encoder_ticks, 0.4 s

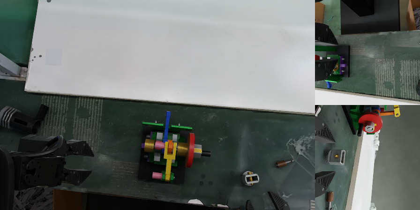R joints -117 -168 169 -89 -24 -61 43, 136 -279 9, 88 45 -13, 46 -89 3, 58. L joints -138 63 -94 -152 -57 -76 5, 191 162 231, 0 -27 -96, 100 -2 0, 28. Camera 203 9 893, 18 2 -98, 9 -100 0
711,131,3971,1039,1774,1356,2537,58,476,2759,973,320,1401,1180,2111,28

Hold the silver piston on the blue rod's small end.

722,130,3978,955,1816,1450,2471,59,476,2759,973,320,1400,1181,2111,29
